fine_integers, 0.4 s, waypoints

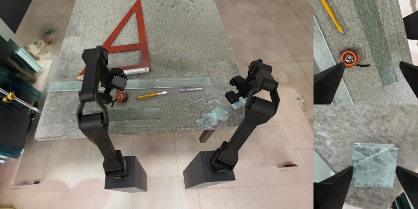R 325 -410 40, -1 0 -100, 36 -93 0, 64. L 334 232 160, -5 -12 -99, -94 33 1, 86. Camera -116 44 848, 48 -1 -88, -6 -100 -2
32534,-40985,4017,-30864,-5698,98,6420,33446,23247,16004,17513,-24708,1082,8591

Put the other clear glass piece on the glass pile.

32562,-40967,4013,-30853,-5718,71,7999,33435,23246,15996,17524,-24703,1085,8600
